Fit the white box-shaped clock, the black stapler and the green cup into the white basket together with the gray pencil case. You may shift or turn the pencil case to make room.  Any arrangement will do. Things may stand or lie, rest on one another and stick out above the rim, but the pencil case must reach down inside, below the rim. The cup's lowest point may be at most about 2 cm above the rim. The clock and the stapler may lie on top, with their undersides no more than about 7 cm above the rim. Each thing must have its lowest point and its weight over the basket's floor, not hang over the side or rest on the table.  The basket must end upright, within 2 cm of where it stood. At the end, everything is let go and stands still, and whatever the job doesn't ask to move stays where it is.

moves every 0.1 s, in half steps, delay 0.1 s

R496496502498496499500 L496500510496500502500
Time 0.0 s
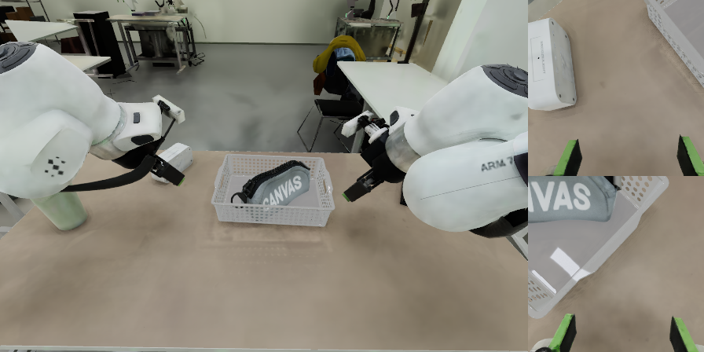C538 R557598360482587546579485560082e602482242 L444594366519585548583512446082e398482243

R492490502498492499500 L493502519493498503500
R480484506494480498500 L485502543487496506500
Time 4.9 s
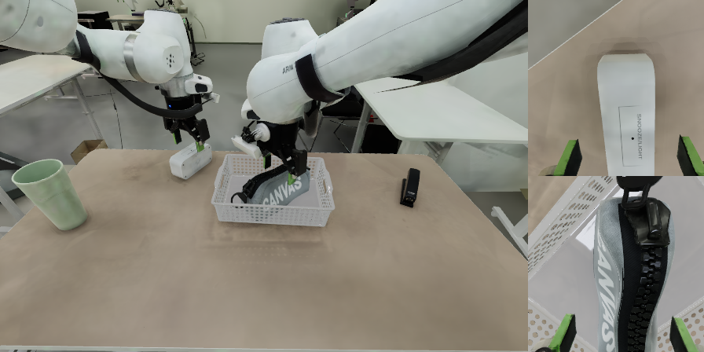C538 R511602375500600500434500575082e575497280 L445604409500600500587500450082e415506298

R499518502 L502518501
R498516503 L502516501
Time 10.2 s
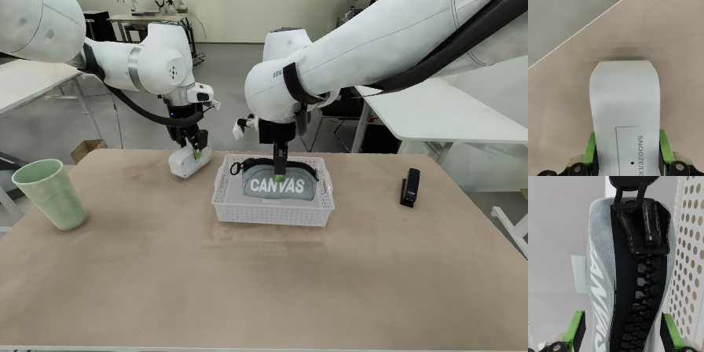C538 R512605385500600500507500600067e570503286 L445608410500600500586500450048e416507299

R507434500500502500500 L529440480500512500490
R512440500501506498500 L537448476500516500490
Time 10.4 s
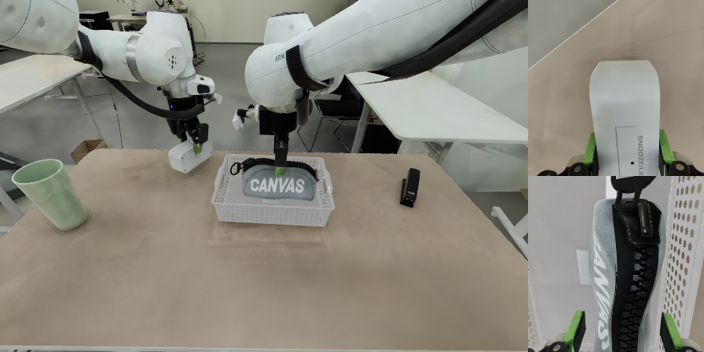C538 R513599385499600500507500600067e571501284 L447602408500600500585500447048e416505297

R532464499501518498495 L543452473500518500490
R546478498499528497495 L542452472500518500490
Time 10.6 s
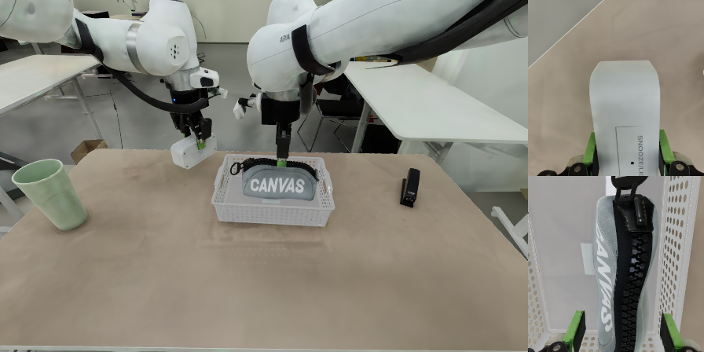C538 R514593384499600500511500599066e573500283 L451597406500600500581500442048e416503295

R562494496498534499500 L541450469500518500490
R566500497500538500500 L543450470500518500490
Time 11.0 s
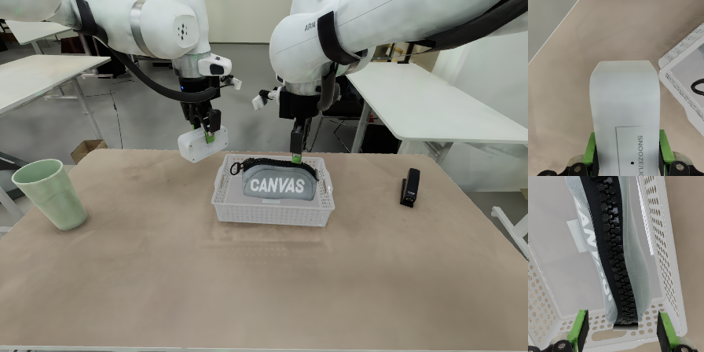C538 R527591384500600499536501593062e578496280 L460588400501600500573499431048e417500290

R563500495500538500500 L547462471502520501490
R564502496500540500500 L549466467500520500490
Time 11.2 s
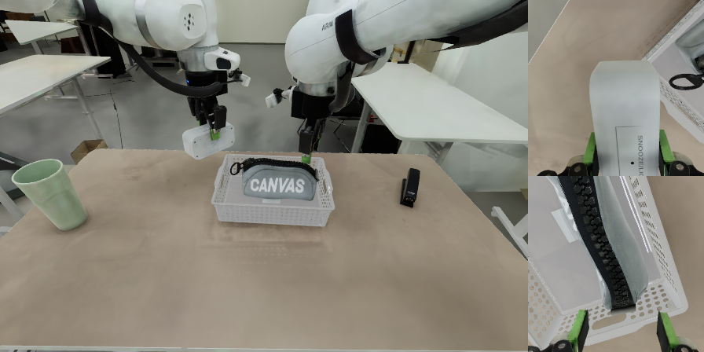C538 R534591383500600500549501587062e580494278 L465584397500600500567500426048e418499289

R566502497503540499500 L551480464500522500490
R564502496503538499500 L553488465500524500490
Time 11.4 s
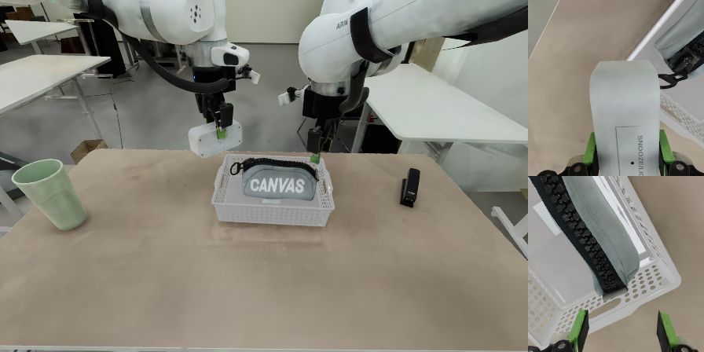C538 R540591383500600499561501579062e583492276 L471581394500600500561500421048e418498287

R564502496501538498500 L559494464500524500490
R566506497500538500500 L556496464502524501490
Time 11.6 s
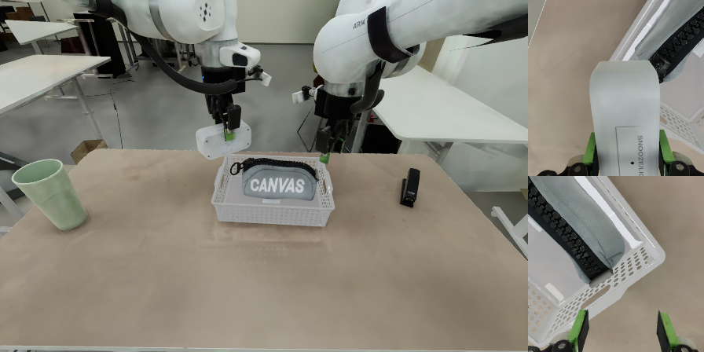C538 R547591382500600500572500569062e585491275 L477580390500600499554499416048e419498286

R568508498501538498500 L556496464502524501490
R566510497503540499500 L556496464502524501490
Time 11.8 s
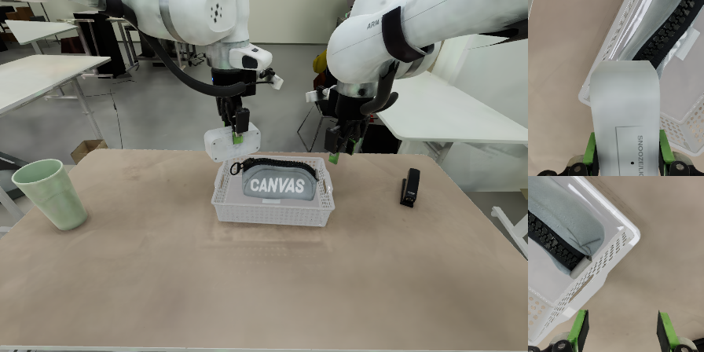C538 R554592382500600499581500558062e587490274 L483580386500600500546500411048e421497285

R563510497501540498500 L556496467500524500490
R566510497500538500500 L557498465500524500490
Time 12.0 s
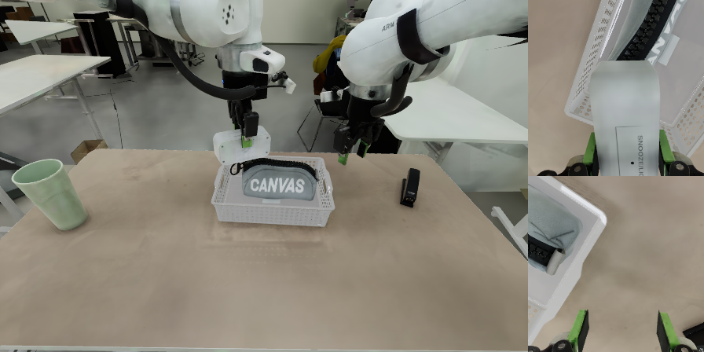C538 R561593382500600500589500546062e589489272 L489580382500600500538500407048e422497284

R566510497500538500500 L557498465500526500490
R564510496503538499500 L557496465502526501490
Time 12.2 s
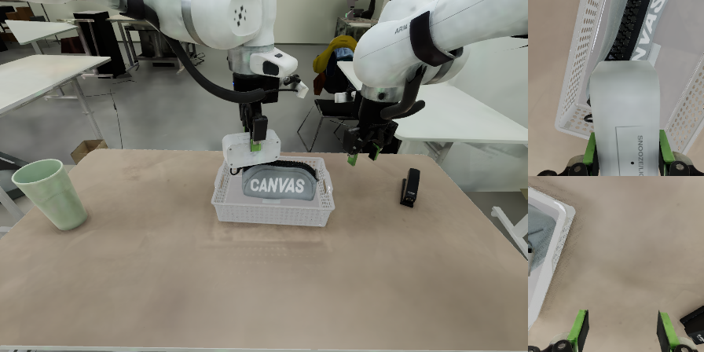C538 R568594381500600499595500532062e591488272 L495580378500600499529499404048e424497283

R563510495503538499500 L556496467500524500490
R566510497501538498500 L556496467500522500490
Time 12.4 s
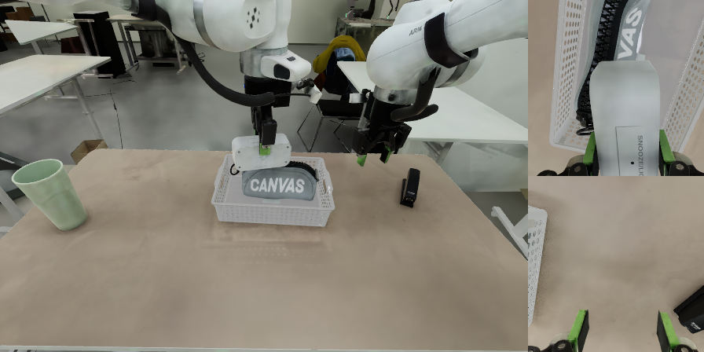C538 R575595381500600500598500518062e593488271 L501580374500600500520500402048e425498283

R568510498501538498500 L552498471500520500490
R565510499501538498500 L547496475502520501490
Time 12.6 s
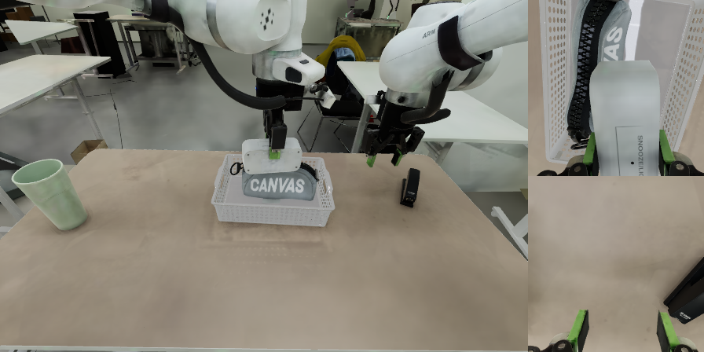C538 R582596380500600500600500504062e595487270 L507580371500600499512499401048e427498283

R559510497500536500500 L539496480502516501490
R556508498500534500500 L532496483500514500490
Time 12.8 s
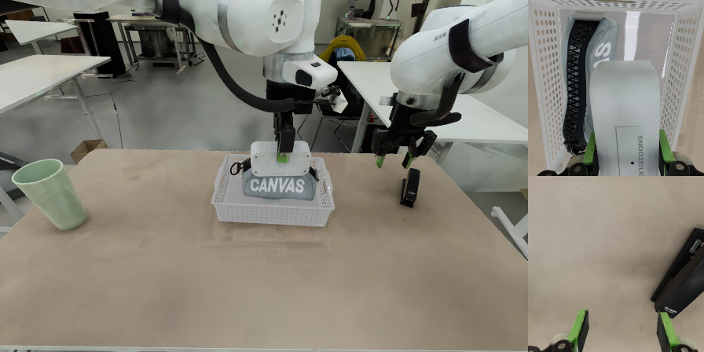C538 R588597380500600500600500490062e596487270 L512580368500600500505500400048e428499283

R546506498500528500500 L526498486500512500490
R539506499501524498500 L522498488500510500490
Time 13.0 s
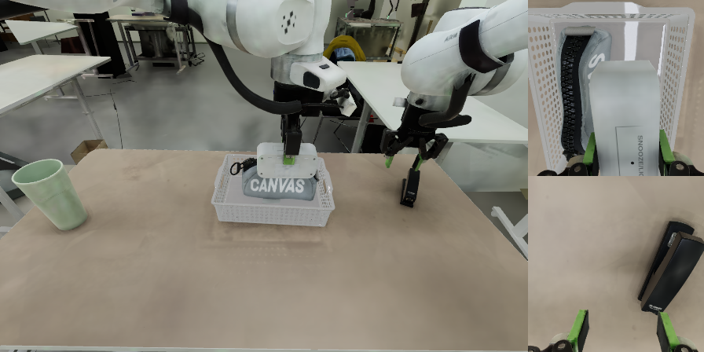C538 R594598380500600499598500478062e597487270 L515580366500600500500500400048e429500283

R532506499503520499500 L517500492500506500490
R529504499503516499500 L513502494500504500490
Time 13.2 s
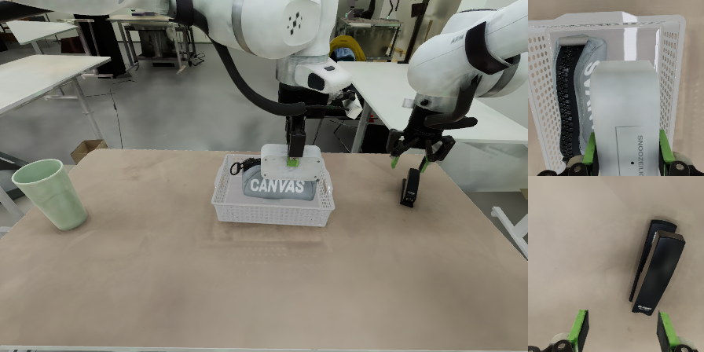C538 R598598380500600500595500470062e598487270 L517581365500600500497500400048e430500283

R524504499500514500500 L508506498
R519502500500512500500 L508508498502504501490
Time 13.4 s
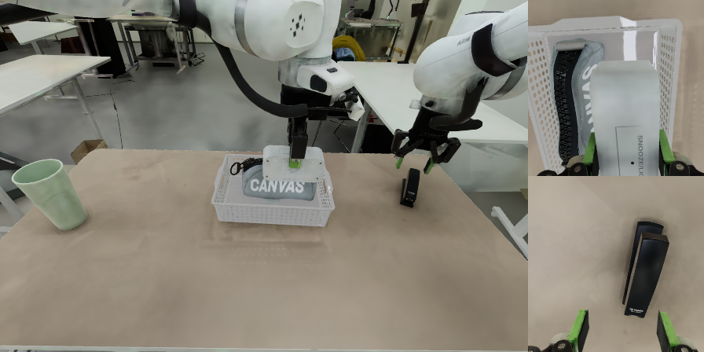C538 R601599379500600500594500465062e599487269 L518581364500600499496499400048e431500283

R515502502500510500500 L507510500
R513504501501508498500 L506510499
